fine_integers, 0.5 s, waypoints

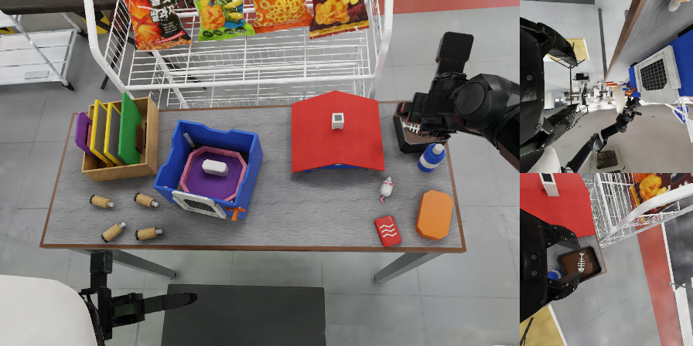R 558 -462 83, 43 -15 -89, -29 -96 2, 57. L 182 23 77, 18 -98 -13, -8 -15 99, 93. Camera 135 -192 839, 37 11 -92, 0 -99 -12
55812,-46165,8350,29400,-4363,7059,5718,18172,2288,7719,17086,630,2095,9300

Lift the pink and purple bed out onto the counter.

52962,-30061,13560,30631,4094,6715,4205,18172,2288,7719,17086,630,2095,9300
